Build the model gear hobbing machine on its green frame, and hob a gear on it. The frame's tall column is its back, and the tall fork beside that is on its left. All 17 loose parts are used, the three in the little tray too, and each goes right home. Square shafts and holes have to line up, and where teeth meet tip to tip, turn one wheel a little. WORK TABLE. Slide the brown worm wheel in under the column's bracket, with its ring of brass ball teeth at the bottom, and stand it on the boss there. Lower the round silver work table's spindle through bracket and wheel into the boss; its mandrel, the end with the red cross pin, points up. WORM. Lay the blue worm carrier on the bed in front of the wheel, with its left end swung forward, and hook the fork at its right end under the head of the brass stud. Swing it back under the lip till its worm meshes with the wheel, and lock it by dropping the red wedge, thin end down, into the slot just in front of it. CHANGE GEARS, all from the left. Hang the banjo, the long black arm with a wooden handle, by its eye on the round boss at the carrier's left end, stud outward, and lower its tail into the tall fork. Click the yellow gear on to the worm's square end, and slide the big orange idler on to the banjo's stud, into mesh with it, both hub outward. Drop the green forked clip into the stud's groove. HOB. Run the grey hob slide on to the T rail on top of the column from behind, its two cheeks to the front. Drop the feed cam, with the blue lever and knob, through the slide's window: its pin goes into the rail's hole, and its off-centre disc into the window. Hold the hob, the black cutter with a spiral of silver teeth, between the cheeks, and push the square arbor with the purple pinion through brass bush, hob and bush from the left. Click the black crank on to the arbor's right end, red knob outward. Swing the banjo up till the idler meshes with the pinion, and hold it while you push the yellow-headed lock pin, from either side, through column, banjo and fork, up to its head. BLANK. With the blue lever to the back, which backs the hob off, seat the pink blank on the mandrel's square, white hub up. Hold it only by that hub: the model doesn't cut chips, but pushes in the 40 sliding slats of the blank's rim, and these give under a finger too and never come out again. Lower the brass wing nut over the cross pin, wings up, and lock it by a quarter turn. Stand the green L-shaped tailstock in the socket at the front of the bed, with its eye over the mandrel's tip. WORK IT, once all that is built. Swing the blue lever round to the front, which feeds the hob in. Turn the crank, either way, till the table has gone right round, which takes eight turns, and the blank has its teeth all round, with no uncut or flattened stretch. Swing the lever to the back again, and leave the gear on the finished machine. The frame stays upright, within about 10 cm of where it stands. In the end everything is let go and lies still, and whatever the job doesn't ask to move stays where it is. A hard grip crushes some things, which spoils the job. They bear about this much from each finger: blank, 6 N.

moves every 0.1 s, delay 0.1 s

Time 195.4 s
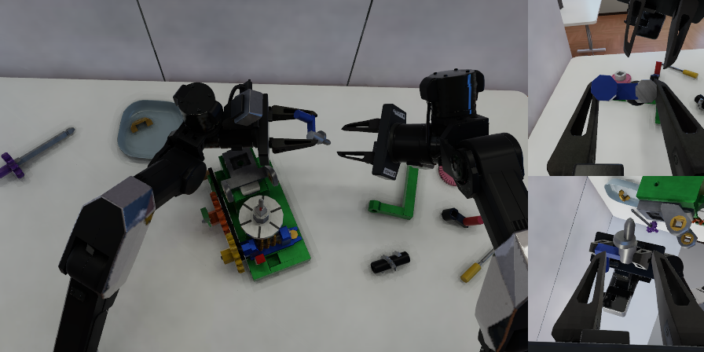C569 R530679330426559532482529406038 L520679337600494500501507400044

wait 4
R504488496502499499500 L494499504497496505490
R508475493505497497500 L489498508495491510490
R507471492511495494500 L483494507495489512490
R503478493515494492500 L480492504496489513490
R498488492515493491540 L477496502495490514490
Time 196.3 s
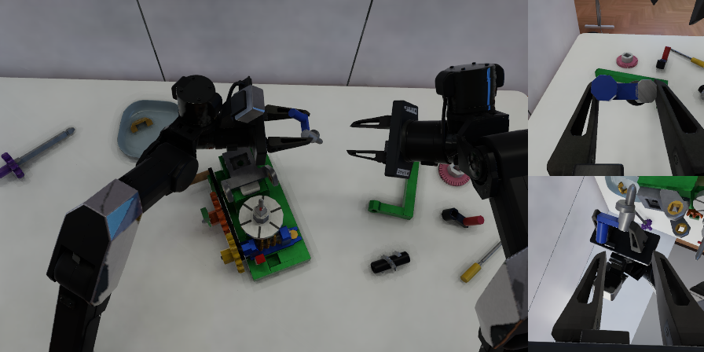C569 R532670328427560534490540409038 L516680338599509511511501401044

R494490491516492491540 L477499499495491514490
R491492491516492491540 L476500497495492515490
R489492491516492491525 L475500495495492515490
R488494490516491491513 L474499495496492515490
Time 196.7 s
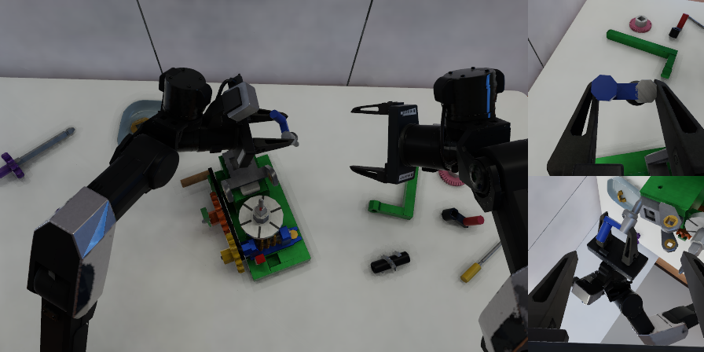C569 R532669326432562540505558419088 L508682337592532521523497403044

R488495490517491491500 L474499494496492515490
R488496490516491491500 L475499495495492515490
R488496490516491491500 L475499496495492515490
R488496491517491491500 L475502496496492514490
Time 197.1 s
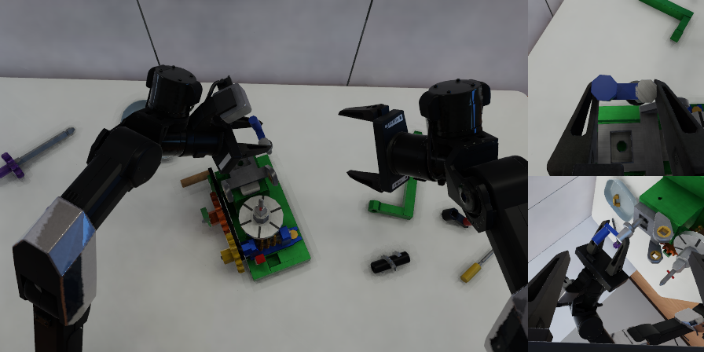C569 R529669324436562546523572435096 L498683335580553528535497406044

R488498491516491492500 L474506496496492515490
R488498490516491492500 L480514498497494512490
R489497491516491491500 L488516501498497507490
R488497491516491491500 L494513501499499504490
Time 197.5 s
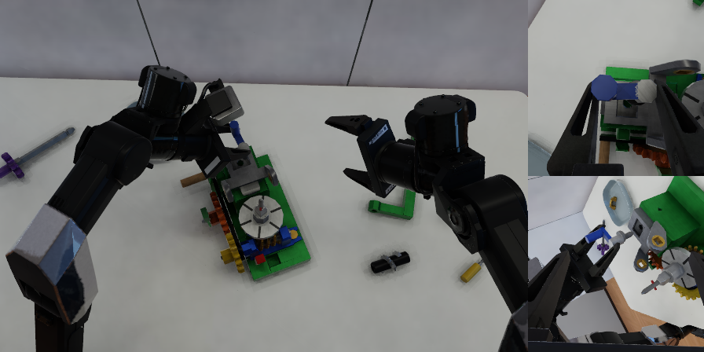C569 R526669323439559552540580456096 L489686334566568532544500410044

R488497492516491492500 L497506502
R488499491516491492500 L499501502
R488499491516491492500 L499500502
R488498491516491492500 L499500502
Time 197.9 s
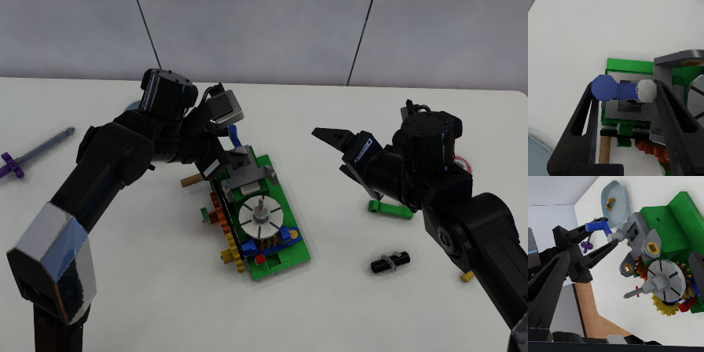C569 R522670322440555557555581480096 L489688334564570532544500410044

R488498491516491492500 L499500501
R489499491516491492500
R489499491516491492500
R489499491516492491500
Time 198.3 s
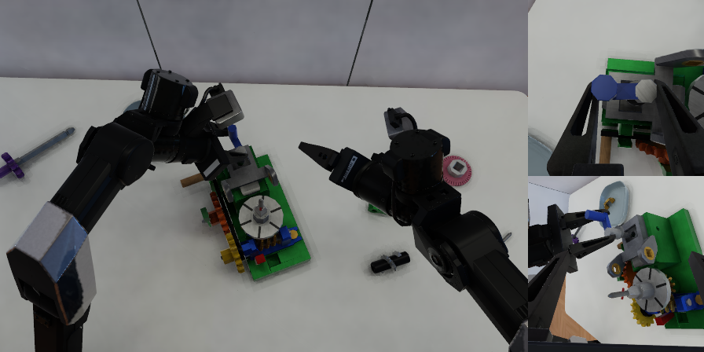C569 R519670320439550562566575505096 L489688334564570532544500410044

R489499491516492491500
R488499490516492492500
R489499490516492492500
R489499489516492492500
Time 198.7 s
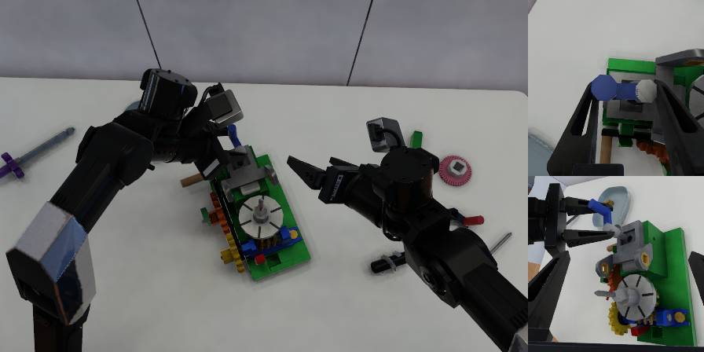C569 R516670318439543566574561528096 L488688334564569532544501410044

R490499489516492492500
R490499488516492491500
R491499488516493491500
R491499488516493492500
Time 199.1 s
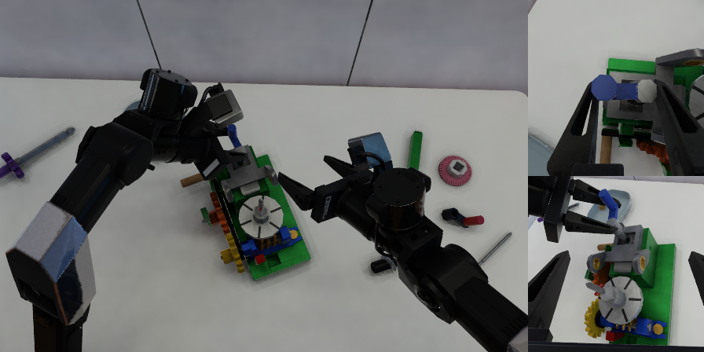C569 R513670315437537569577542548096 L488688334564570532544501410044

R491499488516493492500
R492499488515494492500
R493499489513495493500
R494499490510496495500
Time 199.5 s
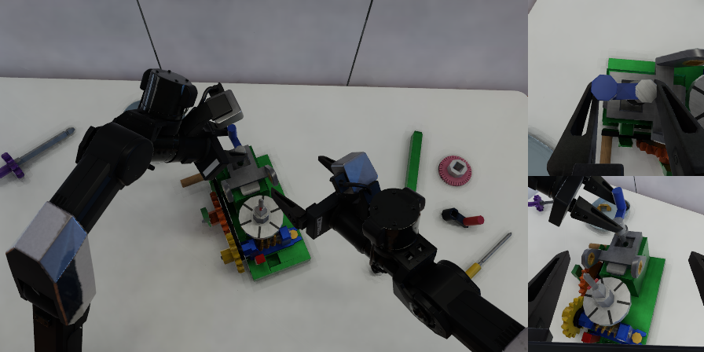C569 R511671312436530570576520562096 L488688334564569532544501410044

R495499491510496495500
R495498491511496494500
R495499491511497495500
R496499493506498498500
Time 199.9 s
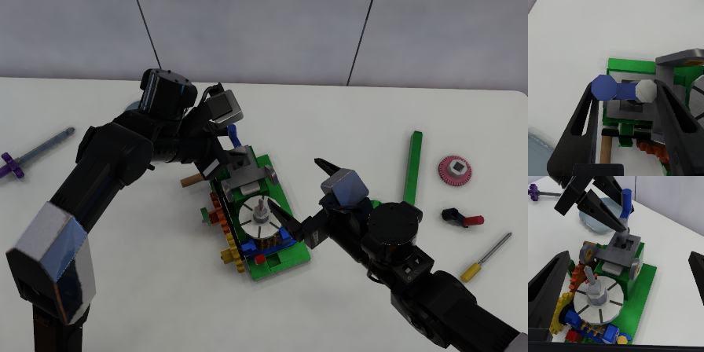C569 R509670310434525571574503567096 L488688334564569532544501410044

R497500495
R498498497
R498498498
R499498498
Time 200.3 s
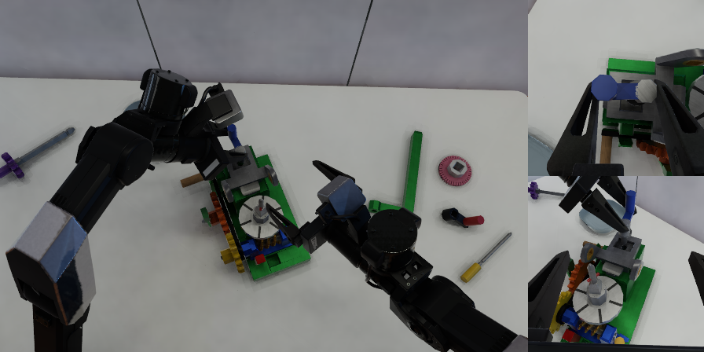C569 R509671309434523571573500568096 L488688334564569532544501410044

hold
hold
hold
hold
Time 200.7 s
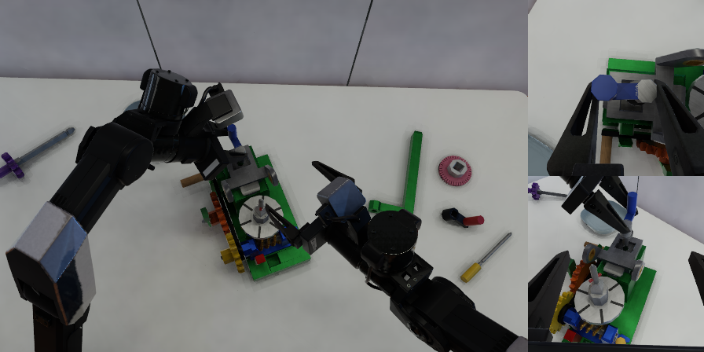C569 R508670308434523571573500568096 L488688334564570532544501410044

hold
L499502501499499500490
L498505503
L497507503
L498506502
L499503500
hold
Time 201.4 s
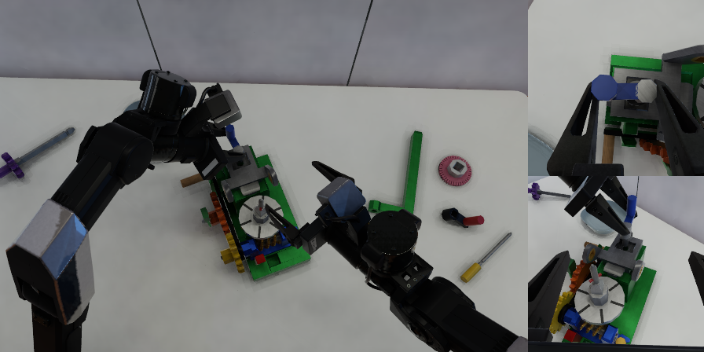C569 R508670308434523571573500568096 L487690335564570532545500411044

hold
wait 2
L500503500
L501507500499500499490
L501510499
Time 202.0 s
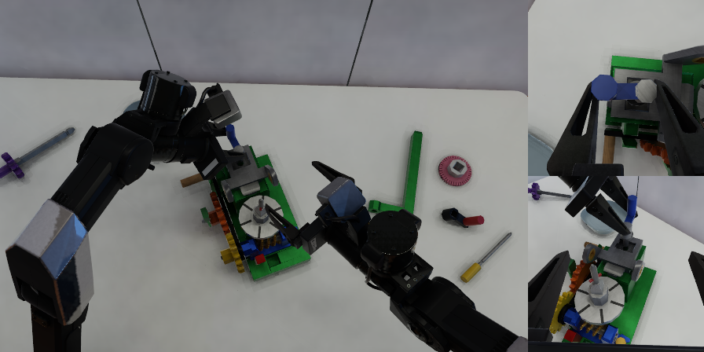C569 R508670308434523571573500568096 L488691335564570533545500411044

L500510499
L500506499
L500505500
L500507500
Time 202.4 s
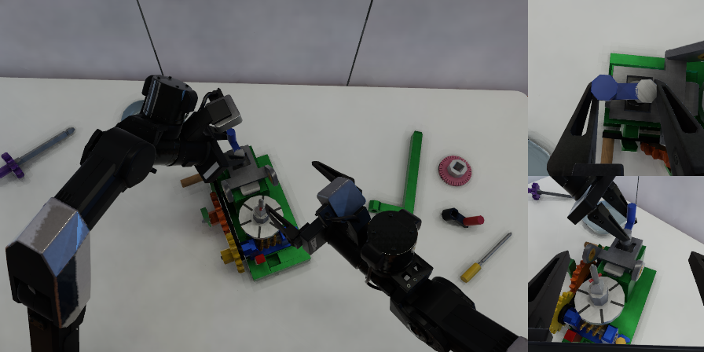C569 R508670308434523571573500568096 L488694335564570532545500411044

L500506500
L500506500
L500508500
L500507500
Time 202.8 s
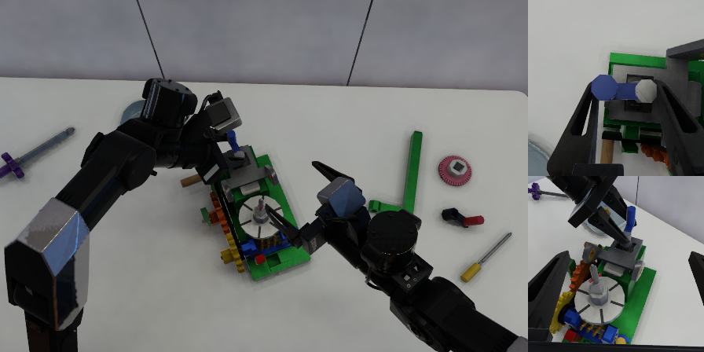C569 R508670308434523571573500568096 L488695335565569533545500411044

L500507500
L500507500
L501507500
L501506500
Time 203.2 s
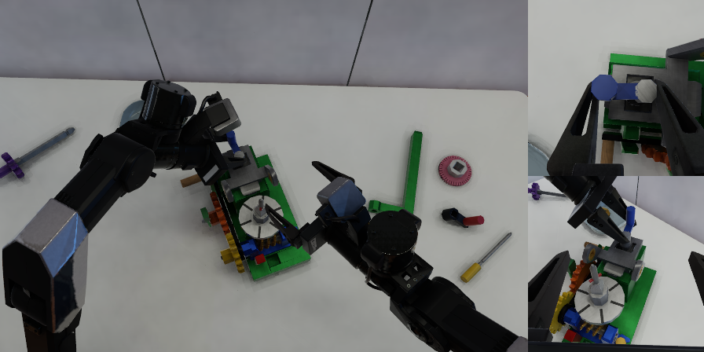C569 R508670308434523571573500568096 L488695335565568533545500411044

L501506500
L501506500
L501506500
L500505500
L500504500
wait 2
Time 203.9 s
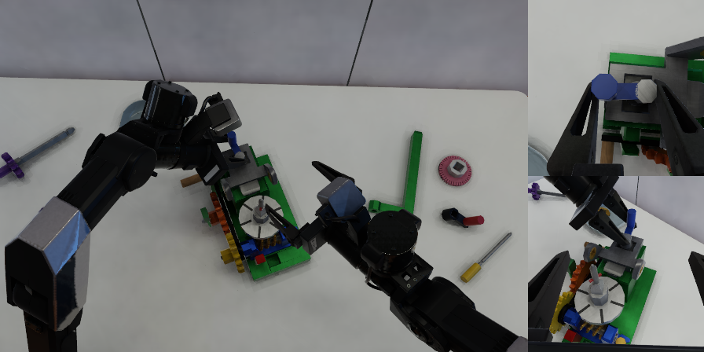C569 R508670308434523571573500568096 L488696335565569532545499411044

L499501500500500501524
L500501500500500501524
L500500499500500500520
L500494499
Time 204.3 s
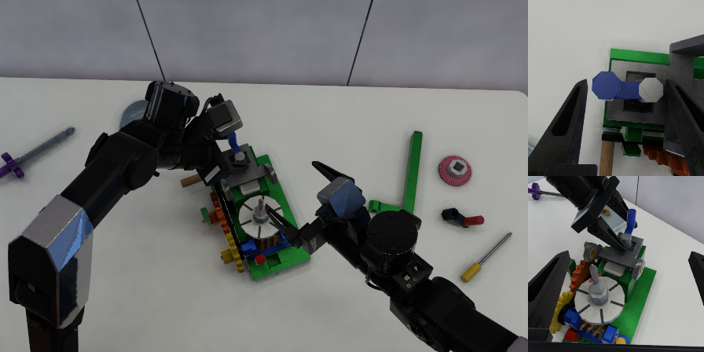C569 R508670308434523571573500568096 L488699335564571531545499411065

L500493499
L500494500
L500497501
L495493497
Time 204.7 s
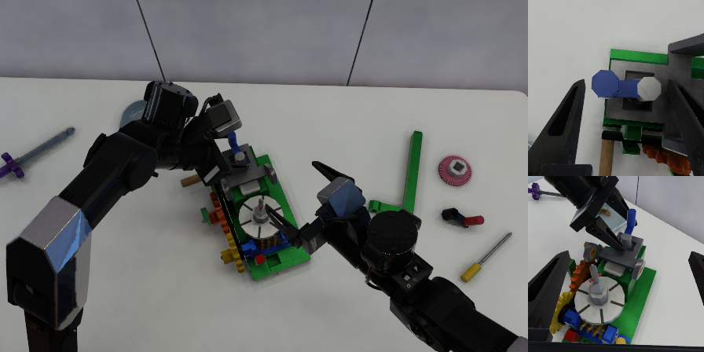C569 R508670308434523571573500568096 L487698335564570532545499411067

L489488494
L483481491
L479477491
L486484494
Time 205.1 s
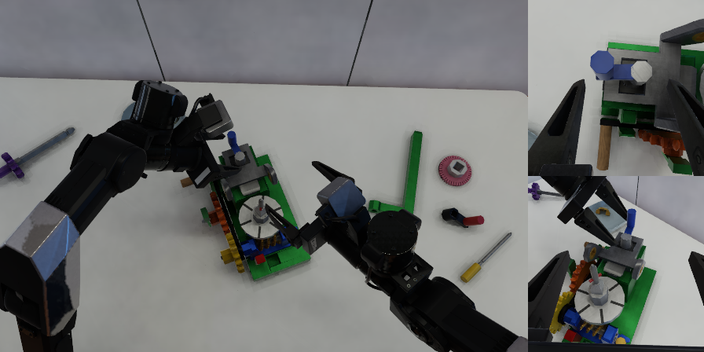C569 R508670308434523571573500568096 L483693332564570531545499411067

L495492499
hold
L500502500
hold
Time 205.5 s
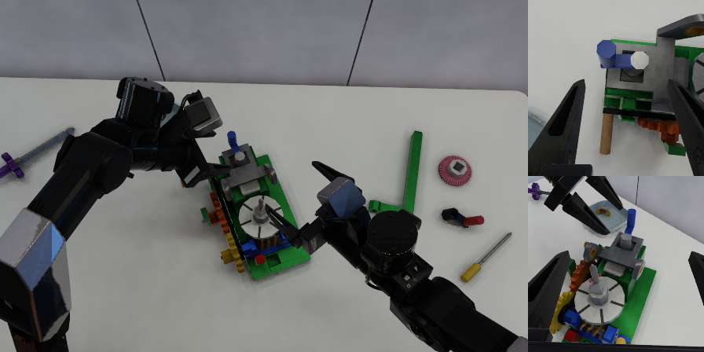C569 R508670308434523571573500568096 L481690331564570532545499411067

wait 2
L494489499
L487478498501499501500
L476475501504498502500
L468477502507498503500
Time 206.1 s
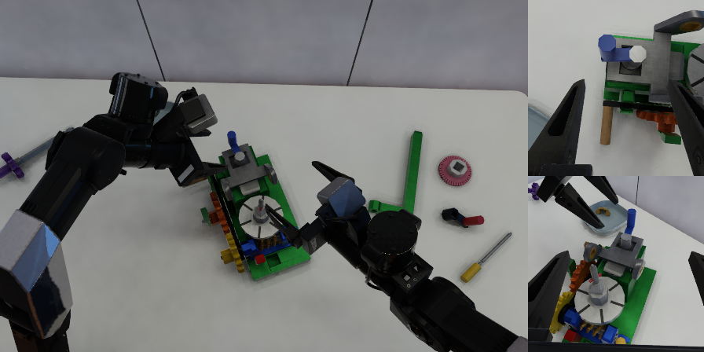C569 R508670308434523571573500568096 L478686330563571532545500411067

L465481502506497503500
L463489502506497504493
L461496502507497505493
L459500502507496506500
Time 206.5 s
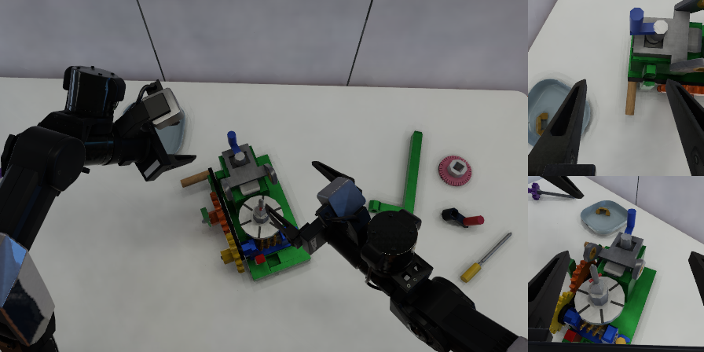C569 R508670308434523571573500568096 L465679331560570540546511412063

L460504500507496506500
L461507498507497506500
L461510496506497507500
L461512496506496507500
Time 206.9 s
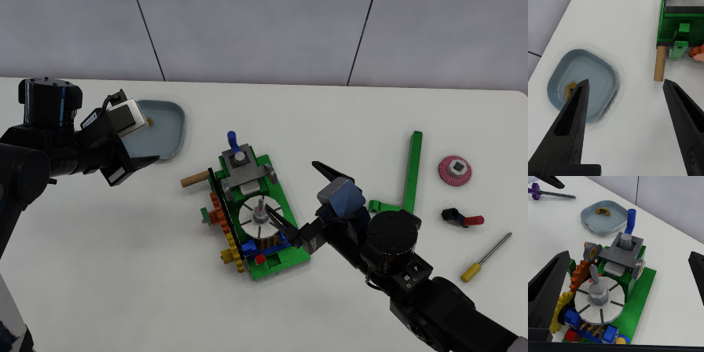C569 R508670308434523571573500568096 L450681332552570548547523415061

L462513496506496507500
L462514495506496507500
L476509497503497504500
L476509496503497503500
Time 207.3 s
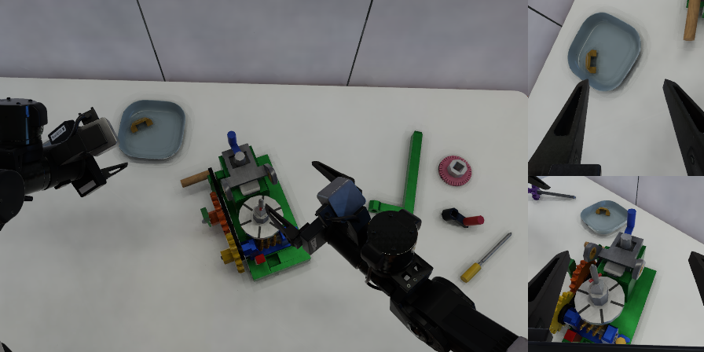C569 R508670308434523571573500568096 L436686330544570556548534419061

L471512497505498505500
L463516495505496506500
L477509496504497504500
L477509496504498504500
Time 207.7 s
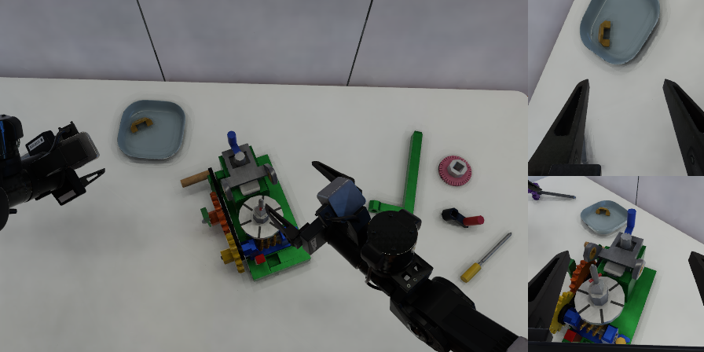C569 R508670308434523571573500568096 L425691330537570561547543423061

L471511497506498505500
L462516495505496506500
L477511496503497504500
L477509497503497503500
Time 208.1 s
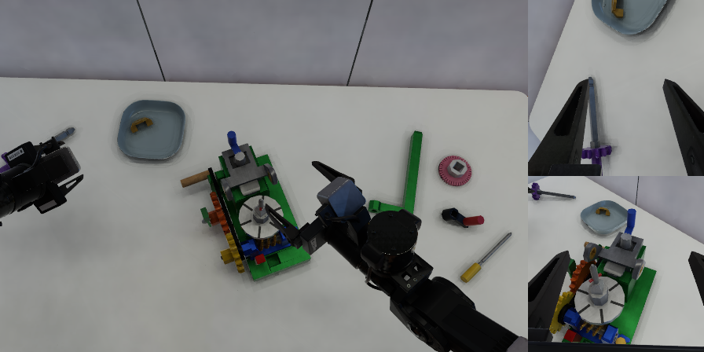C569 R508670308434523571573500568096 L415695329531567567546551427061

L471509497506498505500
L462514495506496506500
L476510496503497504500
L477508496503497504500
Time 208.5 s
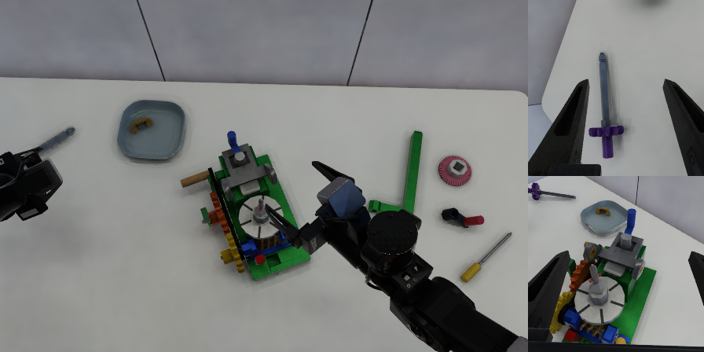C569 R508670308434523571573500568096 L404699328525565572544559432061

L471508497506498506500
L462513494506497506500
L476509495503497503500
L476510494503497504500
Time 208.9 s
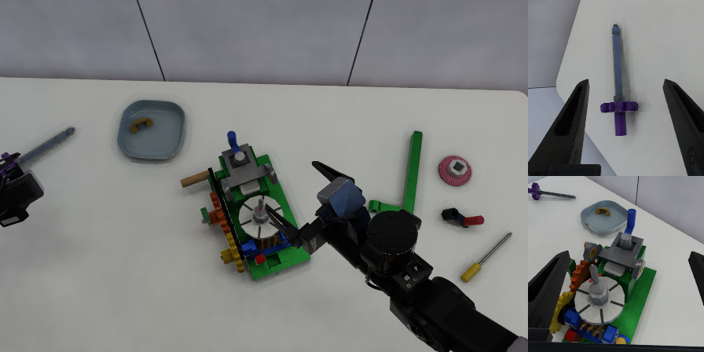C569 R508670308434523571573500568096 L394701327519561577540567438061

L471511493505498507500
L465514491505496507500
L478510493503497504500
L482510494502498503500
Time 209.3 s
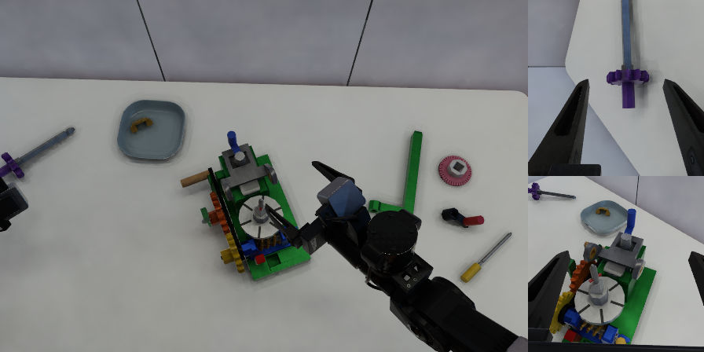C569 R508670308434523571573500568096 L383705324512557581536574443061

L482509494503498504500
L481511493502497504500
L485510494501498504500
L490507496501499503500
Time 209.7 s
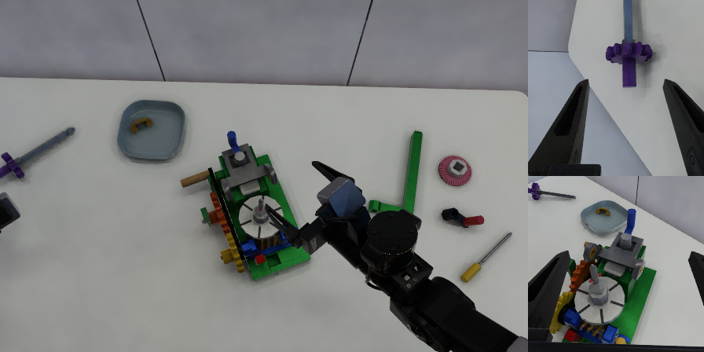C569 R508670308434523571573500568096 L377708322507554584533578446061

L493507498
L495507499501499501500
L495508500
L495508499501499501500
